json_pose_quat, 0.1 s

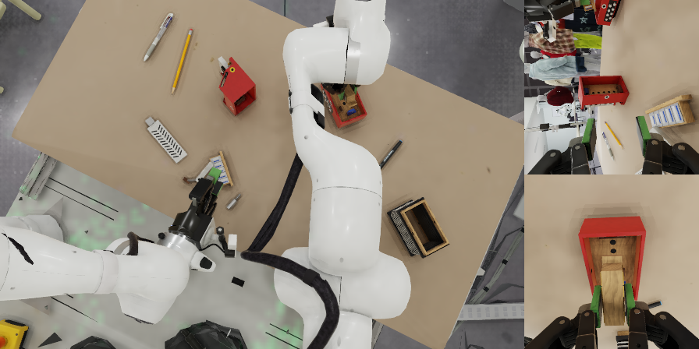R 664 -172 95, -17 -18 -97, 73 -68 -1, 23. L 345 13 108, 94 0 -34, -34 -17 -93, 45. Camera 275 -137 1181, 11 6 -99, 43 -90 0
{"right": {"position": [0.664, -0.172, 0.095], "rotation": [0.046, 0.910, 0.396, -0.116], "gripper": 0.023}, "left": {"position": [0.345, 0.013, 0.108], "rotation": [0.371, -0.627, 0.527, -0.438], "gripper": 0.045}}

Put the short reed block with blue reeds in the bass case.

{"right": {"position": [0.665, -0.172, 0.089], "rotation": [0.047, 0.910, 0.396, -0.112], "gripper": 0.000}, "left": {"rotation": [0.371, -0.627, 0.527, -0.437]}}
